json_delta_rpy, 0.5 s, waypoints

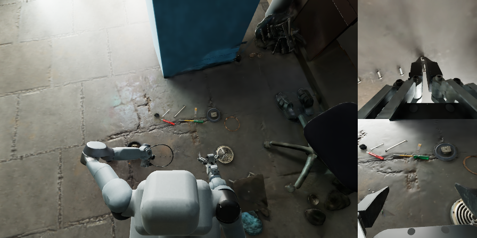R 296 -216 228, 80 11 -59, 14 -99 2, 101. L 271 213 12, 0 0 -100, 17 99 0, 6. Camera 77 -24 1554, 33 0 -94, 0 -100 0

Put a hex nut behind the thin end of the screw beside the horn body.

{"left": {"position": {"x": -0.5, "y": -0.2, "z": 8.1}, "rotation": {"roll": 0.0, "pitch": -0.1, "yaw": -0.1}, "grip": 0.21}}
